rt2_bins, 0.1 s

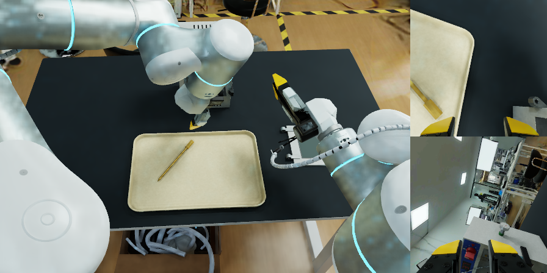R 763 -195 217, 92 35 16, 23 -19 -95, 32. L 771 40 73, 27 33 -90, 93 15 33, 56. Camera 76 26 857, 62 -3 -79, -4 -100 1

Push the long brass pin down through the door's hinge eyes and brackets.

0 128 128 128 128 128 128 197 121 125 127 118 140 157 152
